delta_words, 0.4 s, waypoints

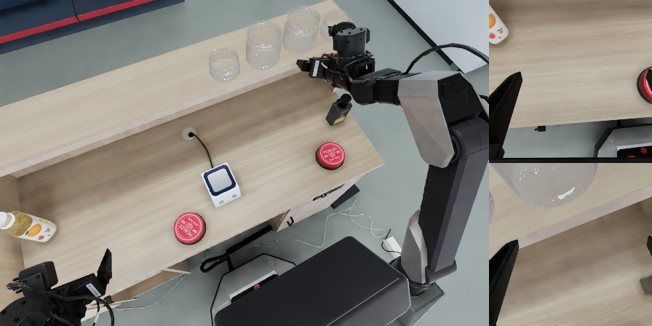R 205 555 560, -22 53 82, 97 18 14, 105. L -345 587 31, -29 58 76, 93 -1 36, 106. Camera 846, 0 91 41, 100 0 0

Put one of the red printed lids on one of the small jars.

R right 19 down 87 near 65 tipnear 18 cw 23 tipleft 3 open 1 L right 0 open 1
